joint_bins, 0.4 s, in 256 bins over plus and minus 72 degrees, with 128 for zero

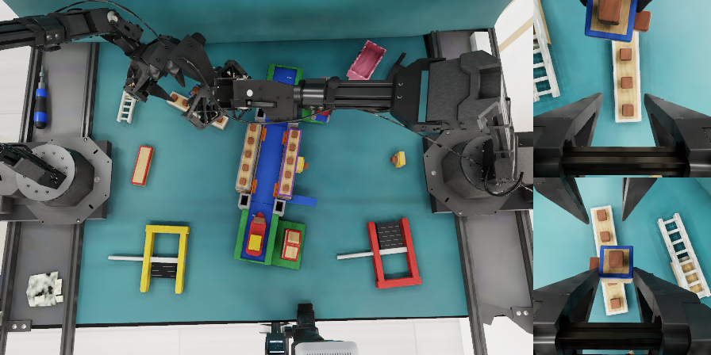R joints -11 38 -20 -26 40 42, 170 142 108, 37 49 -79, 79 -61 0, 31. L joints 57 5 38 -36 52 111, 206 217 65, -23 -40 -89, -86 50 0, 40. Camera -164 7 800, 21 0 -98, -2 -100 0

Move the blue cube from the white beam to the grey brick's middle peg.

145 134 109 116 178 176 62 128 128 128 128 128 128 169
